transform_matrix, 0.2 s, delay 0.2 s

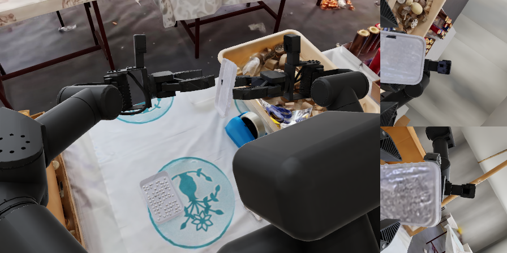R 495 -127 260, 15 99 7, 86 -10 -49, 88. L 510 -102 301, -11 -99 -4, -81 7 59, 108. Camera -15 168 880, 55 -21 -80, -36 -93 0
right matrix: 0.480 0.864 0.151 0.495 -0.131 -0.100 0.986 -0.127 0.867 -0.493 0.065 0.260; gripper: 0.088
left matrix: 0.581 -0.806 -0.111 0.510 -0.097 0.066 -0.993 -0.102 0.808 0.588 -0.040 0.301; gripper: 0.108

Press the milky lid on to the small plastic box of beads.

right matrix: 0.234 0.972 -0.007 0.489 0.156 -0.030 0.987 -0.060 0.960 -0.232 -0.158 0.232; gripper: 0.078
left matrix: 0.473 -0.881 -0.025 0.561 0.040 0.049 -0.998 -0.079 0.880 0.471 0.058 0.413
